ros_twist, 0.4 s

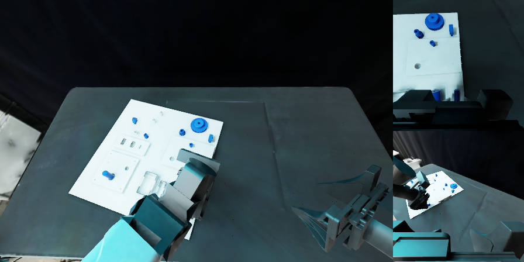R 298 -197 161, 69 50 -53, 58 -81 0, 73. L 312 46 26, 46 -19 -87, -35 -94 1, 35. Camera 238 19 530, 51 4 -86, 3 -100 -3

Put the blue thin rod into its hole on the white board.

right_twist: {linear: {x: 0.000, y: 0.000, z: 0.000}, angular: {x: 0.00, y: 0.00, z: 0.00}}
right_gripper: {position: 0.073}
left_twist: {linear: {x: 0.001, y: 0.000, z: 0.002}, angular: {x: 0.01, y: 0.01, z: 0.00}}
left_gripper: {position: 0.000}
